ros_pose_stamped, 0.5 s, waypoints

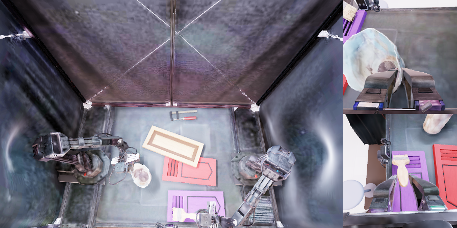R -257 -133 136, 6 71 -71, 100 -3 6, 27. L -37 221 100, -60 -22 -77, -16 98 -15, 5. Camera -217 4 1241, 43 0 -90, 1 -100 1
right_pose: {position: {x: -0.2569, y: -0.1329, z: 0.1363}, orientation: {x: -0.654, y: -0.652, z: -0.293, w: 0.248}}
right_gripper: {position: 0.0269}
left_pose: {position: {x: -0.0367, y: 0.2208, z: 0.1001}, orientation: {x: 0.050, y: -0.940, z: 0.099, w: 0.323}}
left_gripper: {position: 0.0054}

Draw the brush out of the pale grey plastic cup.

right_pose: {position: {x: -0.2555, y: -0.1788, z: 0.1393}, orientation: {x: -0.662, y: -0.655, z: -0.277, w: 0.237}}
right_gripper: {position: 0.0158}
left_pose: {position: {x: -0.0369, y: 0.2208, z: 0.1002}, orientation: {x: 0.051, y: -0.940, z: 0.099, w: 0.323}}
left_gripper: {position: 0.0027}
